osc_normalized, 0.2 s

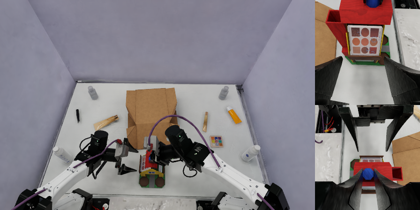R 169 8 197, 1 86 -52, 100 -1 0, 20. L 184 83 122, 0 -96 -28, -100 -1 2, 86. Camera -86 -35 980, 56 2 -83, 2 -100 -1

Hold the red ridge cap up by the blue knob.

[0.000, 0.000, -0.042, 0.000, 0.000, 0.000, 1.00, 0.000, 0.000, 0.000, 0.000, 0.000, 0.000, -1.00]
